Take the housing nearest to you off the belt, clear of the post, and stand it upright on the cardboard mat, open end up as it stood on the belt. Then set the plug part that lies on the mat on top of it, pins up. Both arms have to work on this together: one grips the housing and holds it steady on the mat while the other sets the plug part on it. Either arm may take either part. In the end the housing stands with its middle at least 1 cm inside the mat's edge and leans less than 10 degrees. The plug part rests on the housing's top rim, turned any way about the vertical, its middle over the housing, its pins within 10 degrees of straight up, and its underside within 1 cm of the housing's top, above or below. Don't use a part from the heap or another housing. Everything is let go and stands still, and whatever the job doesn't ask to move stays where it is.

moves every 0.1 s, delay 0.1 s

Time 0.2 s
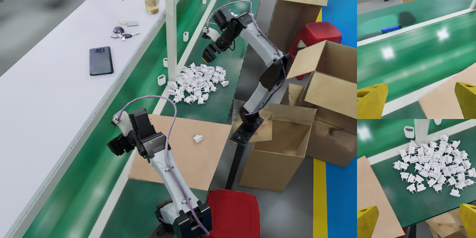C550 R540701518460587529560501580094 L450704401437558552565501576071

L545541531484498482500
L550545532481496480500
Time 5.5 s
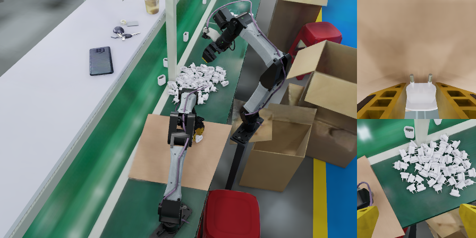C550 R540701518460587529560501580094 L525775451525593475571499570032

L499499501500500500495
L499499501501500500495
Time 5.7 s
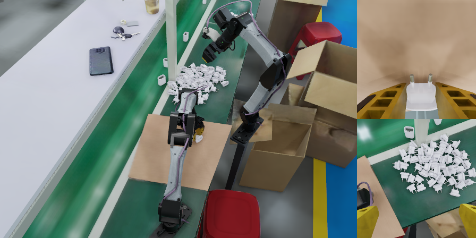C550 R540701518460587529560501580094 L525775451525593475572499570031

L500499500501500500495
L500499500501500500505
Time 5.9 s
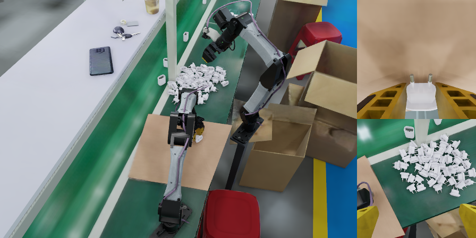C550 R540701518460587529560501580094 L525775451525593475572499570031

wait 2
R489509502502505501495 L499490500
R478518504505510502495 L499481500502501500500
R460532508508518504490 L491474499510505501500
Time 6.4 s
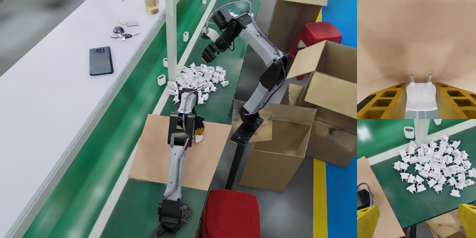C550 R539703518461587530561500579091 L525775451525593475572499570031

R448536514513526507490 L484468499518509502500
R440537522517533510490 L476464500528513502500
